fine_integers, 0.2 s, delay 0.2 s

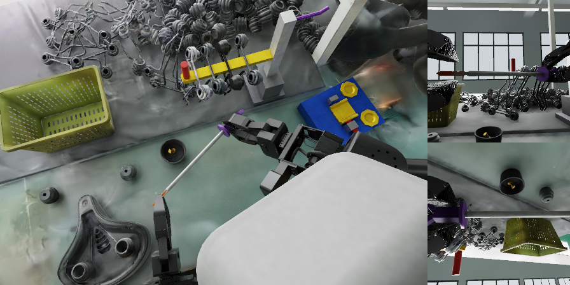R 386 -52 203, 65 58 -50, 43 26 86, 23. L 251 160 206, 99 -16 6, 7 3 -100, 28. Camera 152 58 894, 27 -9 -96, -30 -95 0
38589,-5201,20250,10984,21826,13127,2345,25108,15971,20622,-10594,12853,-13297,2785

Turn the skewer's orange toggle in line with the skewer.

38584,-5194,20259,10983,21826,13130,0,22164,16389,20289,-10613,12880,-13289,2968
